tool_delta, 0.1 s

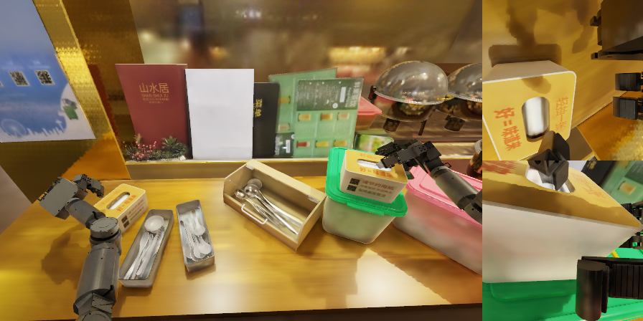R 468 404 557, -78 52 34, -57 -38 -73, 65, tips -59 -55 143, -76 -128 142, -53 -149 141, -6 -90 62. L -550 544 542, 24 77 60, -97 21 13, 69, tips -58 72 136, -70 148 128, -49 176 130, -11 105 32. Base. Camera 707, 0 58 81, 100 0 0

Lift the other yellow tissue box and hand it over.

R494505496501500498504t500499500 L500500500500500500502t500501500i500499500m500499500r500500500 B500500500
